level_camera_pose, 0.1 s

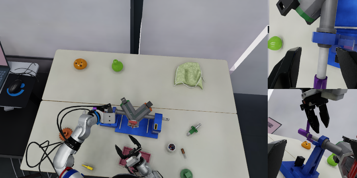R -50 959 217, -62 -37 69, 78 -43 46, 81. L -121 925 363, 47 70 54, -3 62 -78, 44. Camera 1109, 0 88 47, 100 0 0
R488740304438463569578457546081 L470731341547570554497562422044

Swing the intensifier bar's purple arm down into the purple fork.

R488740304438463570578457546082 L457734343526582551491555417044
